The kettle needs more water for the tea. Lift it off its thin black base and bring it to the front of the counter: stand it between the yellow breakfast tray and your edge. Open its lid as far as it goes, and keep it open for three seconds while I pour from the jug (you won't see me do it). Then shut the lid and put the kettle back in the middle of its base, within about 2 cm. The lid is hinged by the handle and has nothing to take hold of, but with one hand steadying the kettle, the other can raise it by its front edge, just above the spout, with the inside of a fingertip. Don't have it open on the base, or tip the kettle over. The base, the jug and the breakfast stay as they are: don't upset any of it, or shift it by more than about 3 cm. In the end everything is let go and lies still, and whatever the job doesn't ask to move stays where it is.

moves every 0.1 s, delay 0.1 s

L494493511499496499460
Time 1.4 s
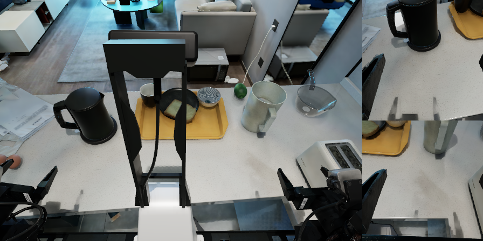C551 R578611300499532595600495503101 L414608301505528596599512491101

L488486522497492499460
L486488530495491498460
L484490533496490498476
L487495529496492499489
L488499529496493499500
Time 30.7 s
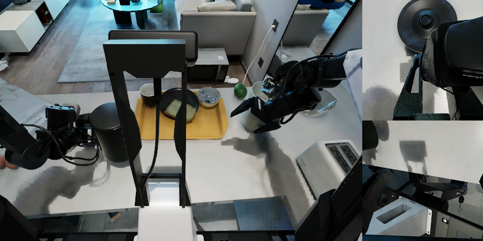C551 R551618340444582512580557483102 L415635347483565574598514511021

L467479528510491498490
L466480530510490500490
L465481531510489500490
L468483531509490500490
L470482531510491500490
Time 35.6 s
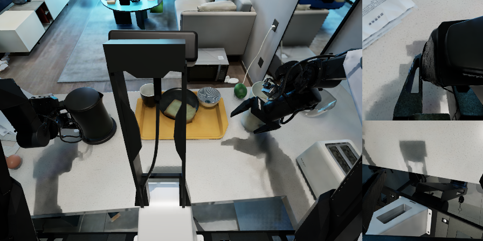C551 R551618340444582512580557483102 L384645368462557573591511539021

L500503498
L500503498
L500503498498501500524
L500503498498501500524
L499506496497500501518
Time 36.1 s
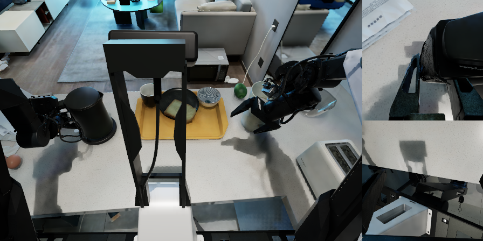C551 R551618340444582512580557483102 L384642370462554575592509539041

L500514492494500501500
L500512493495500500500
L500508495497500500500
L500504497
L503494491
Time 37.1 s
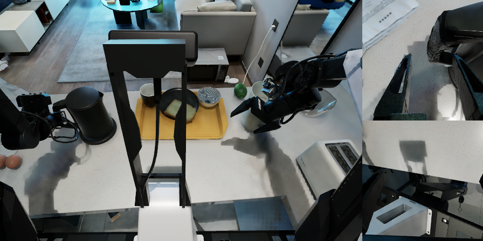C551 R551618340444582512580557483102 L387632358461558572591512539043

L510463477
L508471483
L505486491
L502494498
L501498500
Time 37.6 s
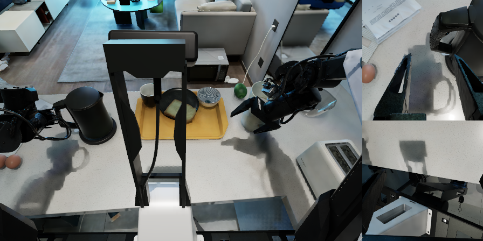C551 R551618340444582512580557483102 L390620351462557573591512539043

hold
hold
hold
hold
hold
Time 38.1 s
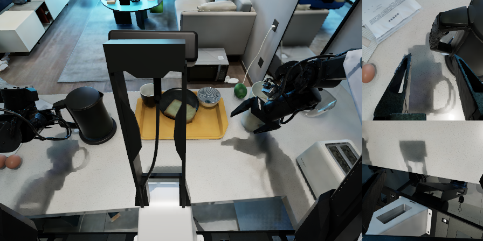C551 R551618340444582512580557483102 L390621351462557573591512539043

hold
hold
hold
hold
hold
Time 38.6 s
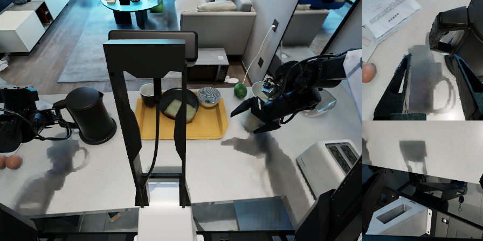C551 R551618340444582512580557483102 L390621351462557573591512539043

hold
hold
hold
hold
hold
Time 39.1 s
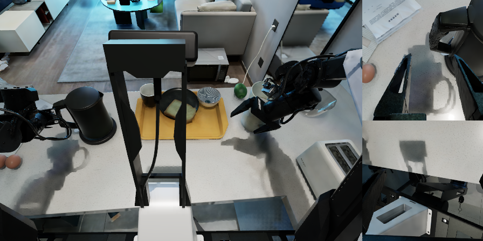C551 R551618340444582512580557483102 L390621351462557573591512539043

done
